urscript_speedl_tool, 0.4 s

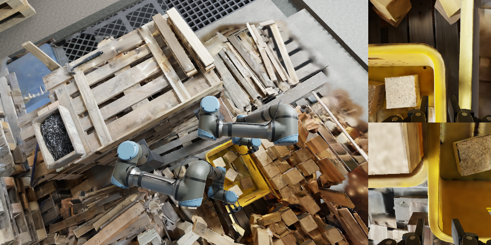R 373 1678 290, -8 98 16, -90 0 -44, 36. L 235 1665 -193, 11 97 -23, -90 0 -44, 27. Camera 1306, -8 96 27, 100 8 0

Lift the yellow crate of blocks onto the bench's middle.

speedl(in_tool([0.009, -0.001, 0.050, 0.00, 0.00, 0.00]), a=5) # right
rq_move(149) # right
speedl(in_tool([-0.009, 0.000, 0.042, 0.00, 0.00, 0.00]), a=5) # left
rq_move(179) # left
